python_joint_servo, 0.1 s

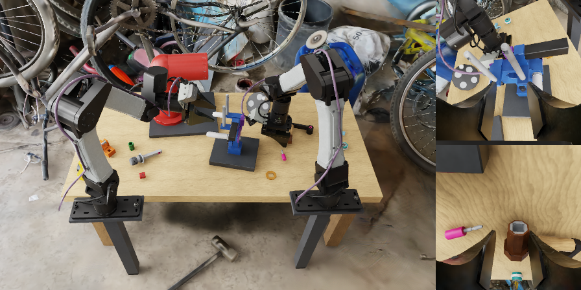R joints 18 115 63 -38 -2 -58, 299 -254 418, -3 4 -100, 97 -23 -4, 43. L joints -32 90 39 35 62 35, 243 11 618, -9 -99 -13, -93 13 -34, 41. Camera -578 26 1402, 66 -3 -75, -4 -100 0
right.servo_j([0.322, 2.011, 1.097, -0.670, -0.040, -1.016])
right.gripper.move(0.043)
left.servo_j([-0.566, 1.564, 0.674, 0.608, 1.078, 0.602])
left.gripper.move(0.041)

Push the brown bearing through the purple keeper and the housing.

right.servo_j([0.321, 2.013, 1.097, -0.628, -0.044, -1.000])
right.gripper.move(0.042)
